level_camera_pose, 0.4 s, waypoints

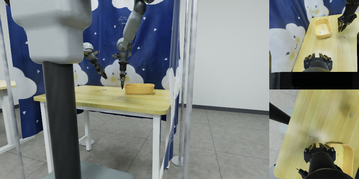R -92 199 1145, -5 100 1, -1 -1 100, 20. L -250 151 1365, 52 85 7, -16 18 -97, 26. Camera 265, 0 18 98, 100 1 0
R477550536495600501499499600020 L438538591552585507484518403026

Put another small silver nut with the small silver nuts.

R494544557482598510542499591021 L438538591553585507484518403027
